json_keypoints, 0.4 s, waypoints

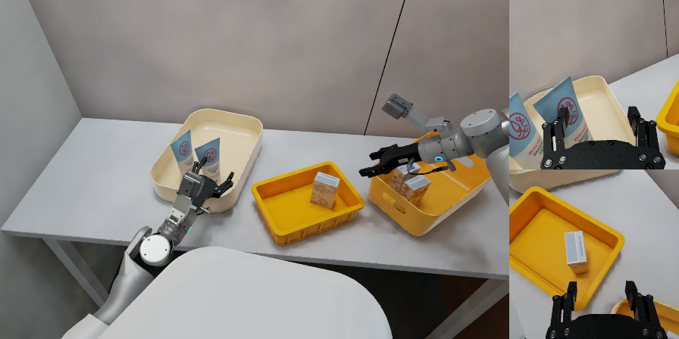R 597 -259 170, 37 60 -71, 85 -52 0, 60. L 589 121 141, 91 -39 9, -36 -89 -29, 72. Camera -13 -10 769, 69 4 -72, 6 -100 0
{"right": {"points": [552.3, -331.9, 255.1, 562.4, -238.6, 170.2, 631.1, -280.2, 170.6]}, "left": {"points": [478.7, 168.6, 130.4, 572.1, 80.2, 127.7, 604.9, 162.4, 154.3]}}

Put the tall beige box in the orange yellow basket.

{"right": {"points": [560.7, -271.7, 230.4, 557.0, -177.8, 145.8, 630.6, -208.3, 146.3]}}
